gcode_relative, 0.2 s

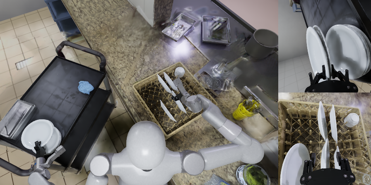R 456 -236 250, 64 16 -75, 46 -86 21, 56. L 145 673 174, 79 42 -45, -39 -23 -89, 14. Camera -91 37 1308, 47 -1 -88, -2 -100 0

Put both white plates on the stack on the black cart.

T1 G91 G1 X-9.5 Y-5.1 Z-7.0 A-1.0 B2.7 C-0.9 S28.0
T2 G91 G1 X-2.3 Y-1.5 Z-8.7 A-0.2 B0.3 C0.2 S0.0
